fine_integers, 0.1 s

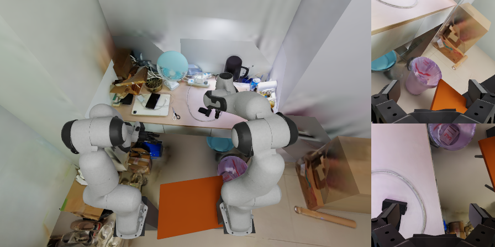R 551 -240 189, 1 1 -100, -96 29 -1, 85. L 414 150 94, 8 -87 -49, -79 -36 50, 85. Camera -191 -37 1215, 54 1 -84, -2 -100 -2
55148,-24027,18940,-18704,25091,-35,8495,41433,15028,9450,19511,-8951,6304,8499

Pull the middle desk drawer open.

58761,-23032,16414,-18117,25637,-127,8495,43221,12972,5890,18664,-7327,6903,8500
